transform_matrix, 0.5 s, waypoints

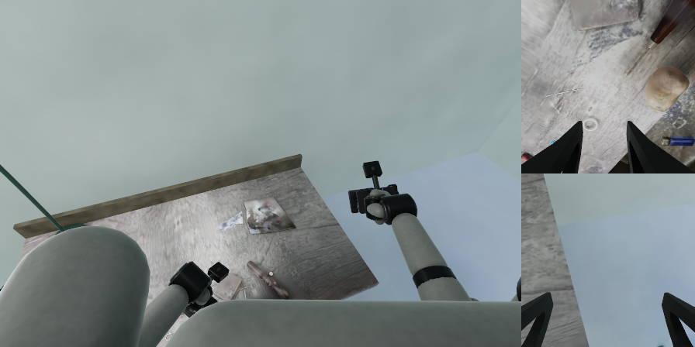R 582 -278 220, 71 -13 -69, 3 -98 21, 89. L 287 222 82, 2 0 -100, -58 -81 -1, 35. Base. Camera 65 60 848, 70 0 -71, 1 -100 1
right matrix: 0.702 0.029 0.712 0.582 0.169 -0.977 -0.127 -0.278 0.692 0.209 -0.691 0.220; gripper: 0.089
left matrix: 0.814 -0.581 0.019 0.287 -0.581 -0.814 0.004 0.222 0.013 -0.014 -1.000 0.082; gripper: 0.035
base: 0.000 0.000 0.000

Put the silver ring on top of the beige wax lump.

left matrix: 0.976 -0.216 0.013 0.249 -0.217 -0.976 0.018 0.313 0.009 -0.020 -1.000 0.082; gripper: 0.036
base: 0.000 0.000 0.001
